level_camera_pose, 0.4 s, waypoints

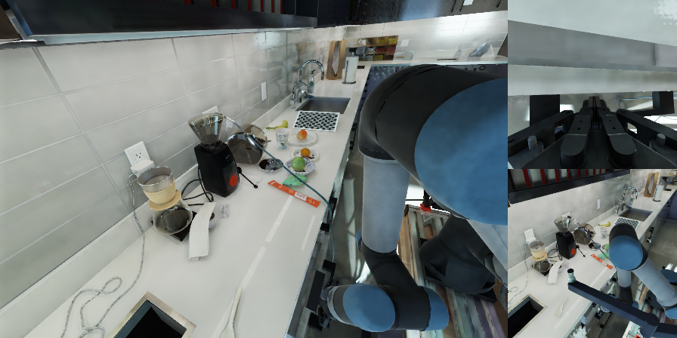R 149 697 303, -11 89 43, 45 -34 83, 1. Camera 591, -5 54 84, 100 8 0
R537674326489589543545466583001

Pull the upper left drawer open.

R544675322491590542545466583000
